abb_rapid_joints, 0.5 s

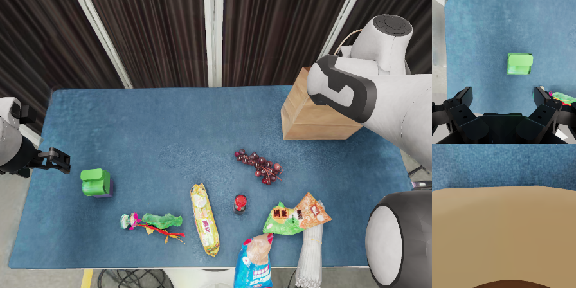R joints -1 26 -7 -110 3 136 -54, 619 -338 120, 0 -2 -100, -1 -100 2, 71. L joints -5 -21 24 -147 11 127 -42, 390 386 240, 0 0 -100, 13 -99 0, 85. Camera 206 -22 857, 38 3 -92, 2 -100 -2
T_ROB_R: MoveAbsJ [-1.3,25.7,-7.1,-110.2,2.7,135.8,-54.0], vmax, fine, tool0;
T_ROB_R: g_MoveTo 71.0;
T_ROB_L: MoveAbsJ [-5.5,-21.1,24.2,-147.3,11.0,127.2,-41.8], vmax, fine, tool0;
T_ROB_L: g_MoveTo 84.5;

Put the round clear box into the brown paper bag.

T_ROB_R: MoveAbsJ [-1.9,27.2,-6.9,-109.0,4.5,136.0,-55.9], vmax, fine, tool0;
T_ROB_R: g_MoveTo 31.5;
